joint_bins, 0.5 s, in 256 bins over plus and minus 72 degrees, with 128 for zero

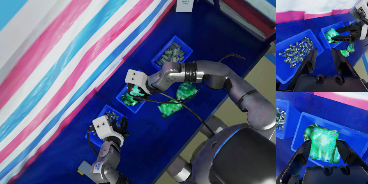R joints -67 -24 49 25 90 53 -25, 327 7 40, 30 40 -86, 46 -86 -24, 62. L joints -40 52 0 -2 -91 85 16, 292 131 106, 37 -56 -75, -38 -82 43, 37. Camera 236 95 890, 10 -10 -99, -72 -70 0

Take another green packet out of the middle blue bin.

123 126 110 120 148 145 103 67 128 128 128 128 128 128 128 113
